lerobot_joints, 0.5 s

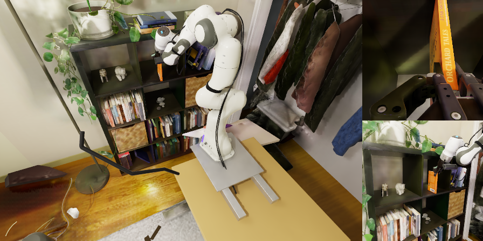R joints -30 1 39 -129 -44 163 54, 642 110 527, 61 -8 -79, 12 99 -1, 18. Camera -646 505 1211, 65 -29 -70, -40 -92 0
{"j1.pos": -30.1, "j2.pos": 1.4, "j3.pos": 38.8, "j4.pos": -128.8, "j5.pos": -44.2, "j6.pos": 163.5, "j7.pos": 53.7, "grip.pos": 20}

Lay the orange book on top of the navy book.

{"j1.pos": -28.6, "j2.pos": -7.8, "j3.pos": 39.9, "j4.pos": -133.2, "j5.pos": -16.8, "j6.pos": 159.4, "j7.pos": 32.6, "grip.pos": 0}
